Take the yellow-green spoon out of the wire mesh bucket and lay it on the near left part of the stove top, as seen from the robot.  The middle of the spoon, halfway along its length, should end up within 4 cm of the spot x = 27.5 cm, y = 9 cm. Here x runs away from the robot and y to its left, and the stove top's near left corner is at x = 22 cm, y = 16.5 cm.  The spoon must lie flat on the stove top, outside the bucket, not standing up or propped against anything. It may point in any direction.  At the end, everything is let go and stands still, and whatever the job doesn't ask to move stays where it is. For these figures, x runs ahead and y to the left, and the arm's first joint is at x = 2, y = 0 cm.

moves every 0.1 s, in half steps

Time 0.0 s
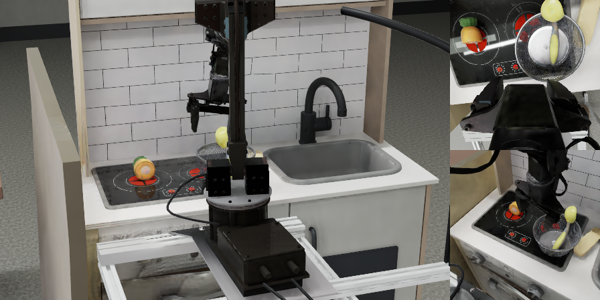C520 R495614581483598513402484489056

R504496526505504493491
R510496547505510488491
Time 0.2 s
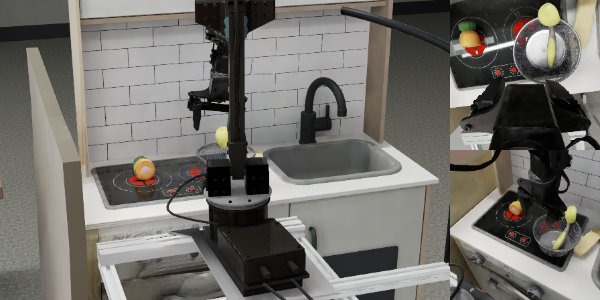C520 R496613583484598515402486489052

R511496563506512486495
R511498566506512486500
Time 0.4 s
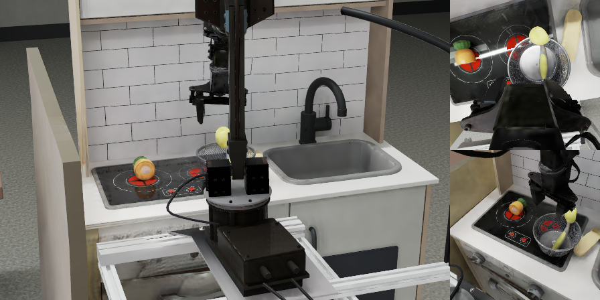C520 R497612591492598520400493493048

R509500551503510489500
R508508541503510492500
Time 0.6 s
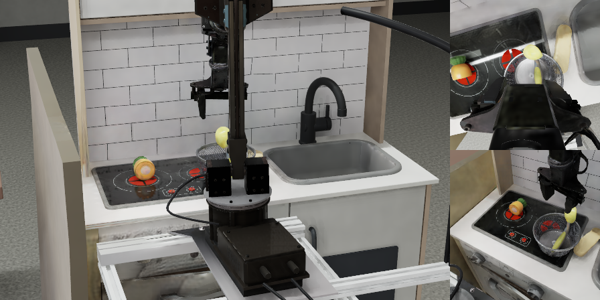C520 R498612597496597523400497496048

R508516539503508492500
R508518536502508493500
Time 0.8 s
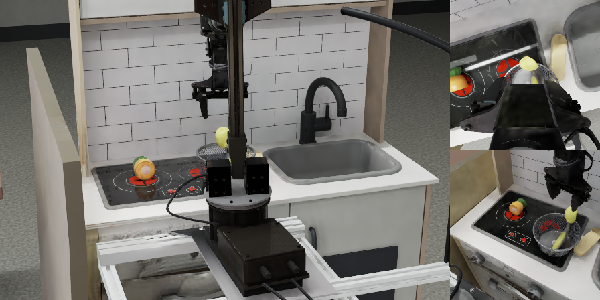C520 R499613601500597525400500499048

R506514527500506494500
R505510517499506496500
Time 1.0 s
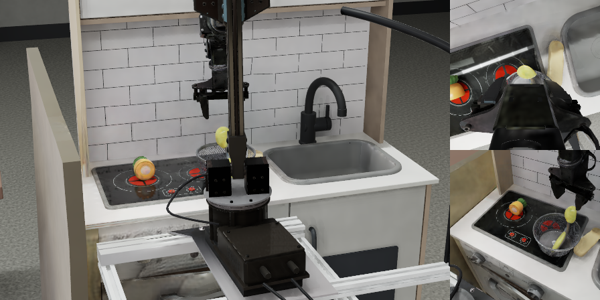C520 R500614603502597525400502500048

R502514511
R504516507
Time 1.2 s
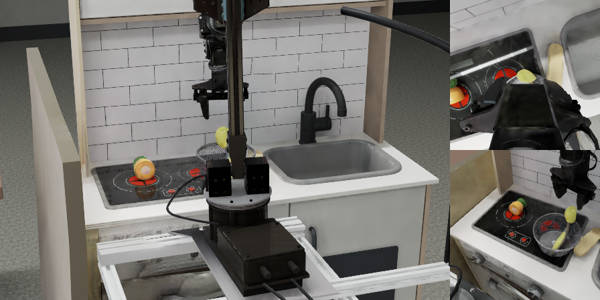C520 R500615604503597526400503500048

R504518507499504499500
R504516507
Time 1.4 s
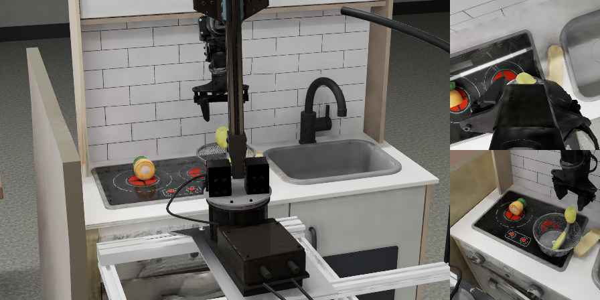C520 R500616605503596526400503501048

R505518506
R504516507499504499500
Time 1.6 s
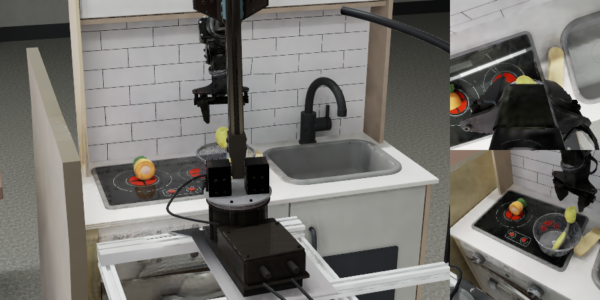C520 R500617606504596527400503501048

R504512504
R503508500
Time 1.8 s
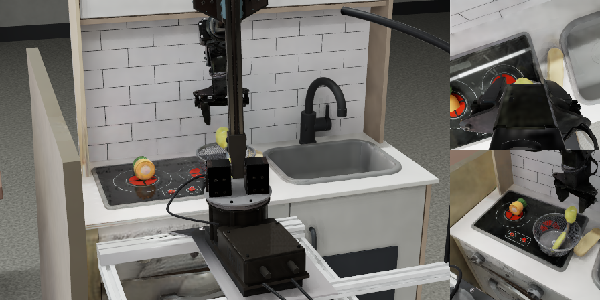C520 R500618607504596526400504502048

R501504499
R501504499
R501504499
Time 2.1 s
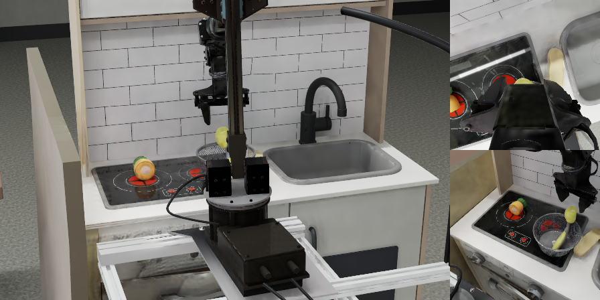C520 R500618607504596527400504502048

R503504500
R501504499
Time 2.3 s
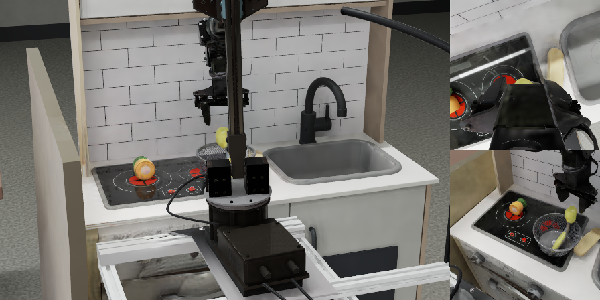C520 R500618607504596526400504502048

hold
hold
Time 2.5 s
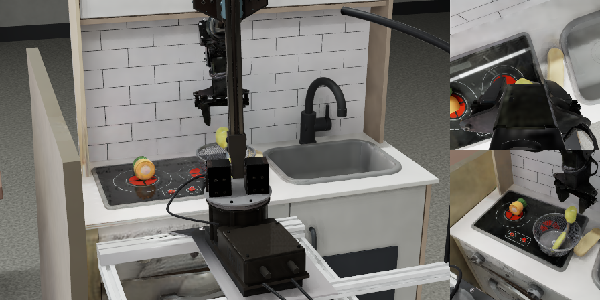C520 R500618607504596526400504503048

hold
R503516495
R503526495499500499500
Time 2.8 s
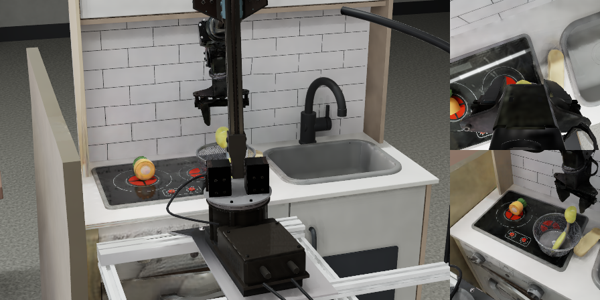C520 R500619608504596527400504503048

R503530492
R502530485493500498500
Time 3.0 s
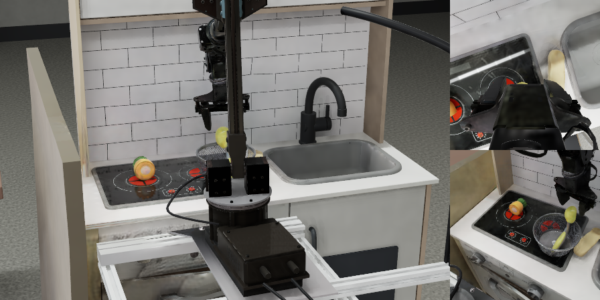C520 R501621607505596527400505503048

R502520487
R502518493
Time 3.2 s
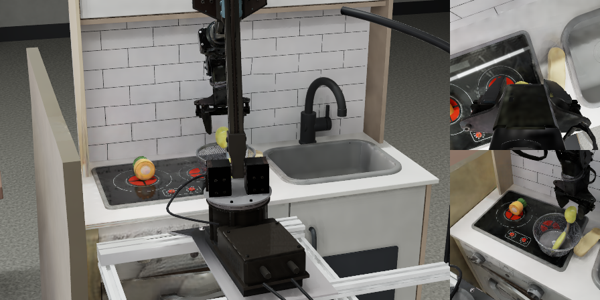C520 R501623607505596526400505503048

R500520494
R500522492
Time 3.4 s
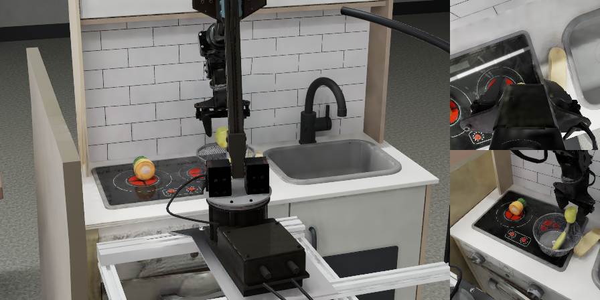C520 R501624607505596526400505503048

R500522492
R500518494
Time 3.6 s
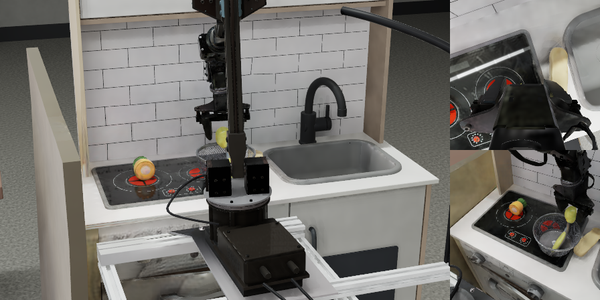C520 R501625607505596526400505503048

R500512494
R500508492
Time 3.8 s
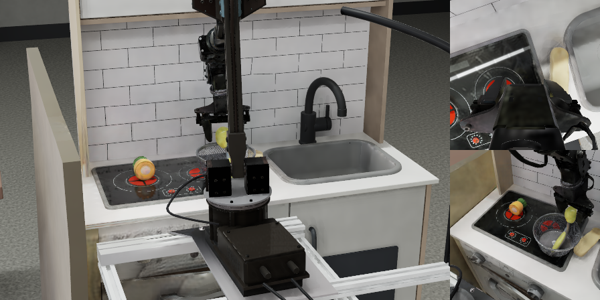C520 R501626607505597526400505503048

R499506493
R500506494
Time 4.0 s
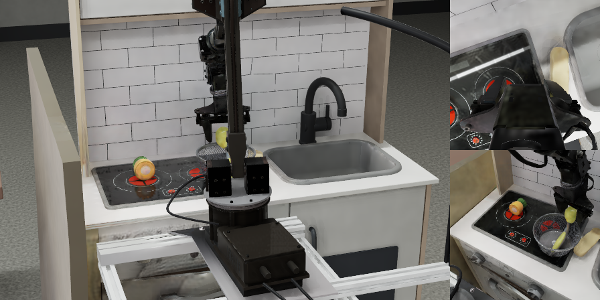C520 R501626607505597526400505503048

R500504494
R499506493
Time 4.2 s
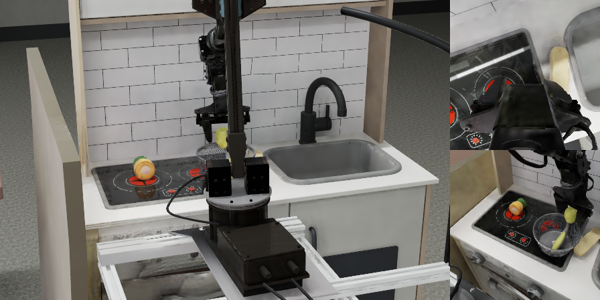C520 R501626607505597525400505503048

R499504496
R500502497
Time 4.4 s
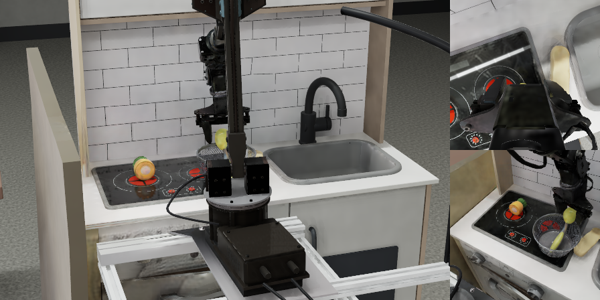C520 R501627606505597525400505503048

hold
hold
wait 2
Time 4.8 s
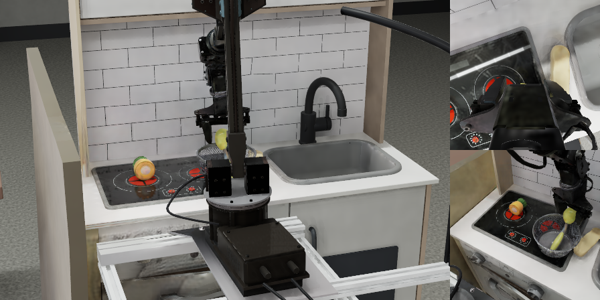C520 R501627606505597525400505503048

R501500499500500500460
R500500500500500500460
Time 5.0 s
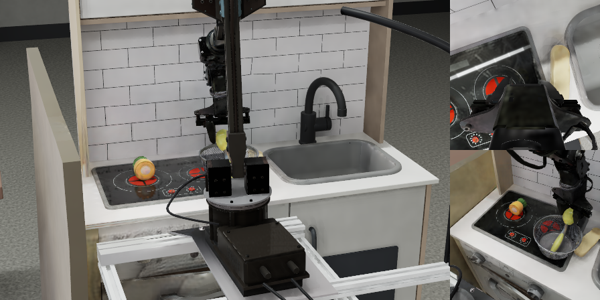C520 R501627606505597525400505503031

R500498500500502500467
R501502499500500500471
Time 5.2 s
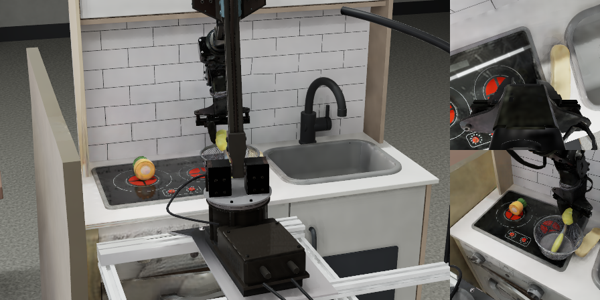C520 R501627606505597525400505503029

R500500500500500500471
R500500500500500500471
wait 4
R498476507500504500490
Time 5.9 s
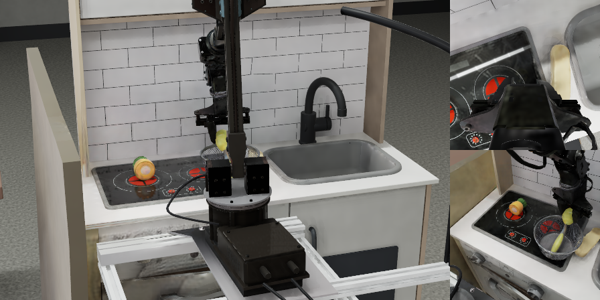C520 R501627606506597525400505503029

R498450513501508501490
R496436514497518500490
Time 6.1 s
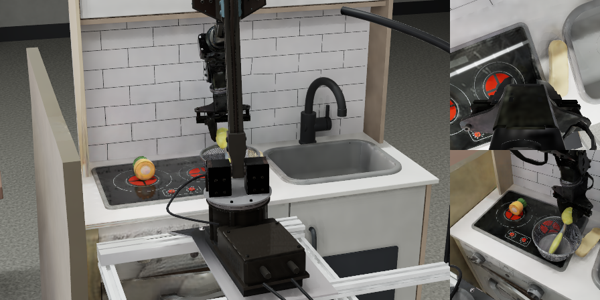C520 R501624605507598520400505508029

R495422521497528500490
R488432508496530498490
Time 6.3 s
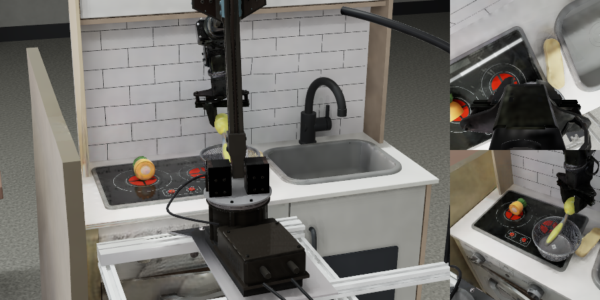C520 R501619606508598517401506516029

R483442496496530498490
R467464473492528500490
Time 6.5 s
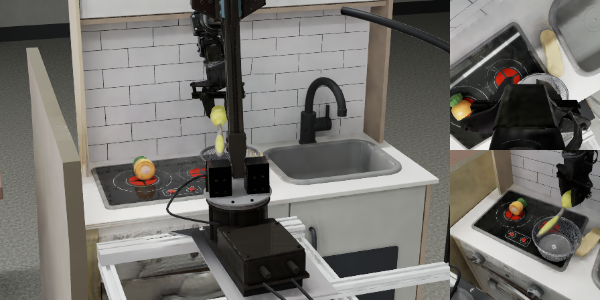C520 R498614604511599510405508530029

R459484454492526500490
R468490461494516500490
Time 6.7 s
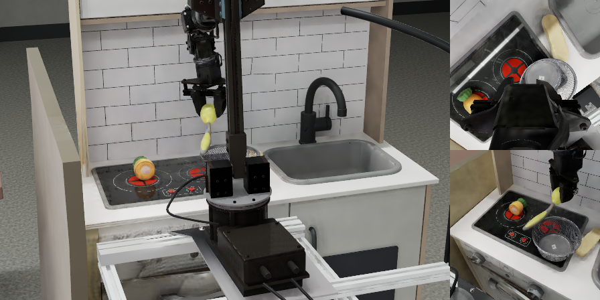C520 R494613601512599507408508538029

R471502464492520500490
R468510461487532501490
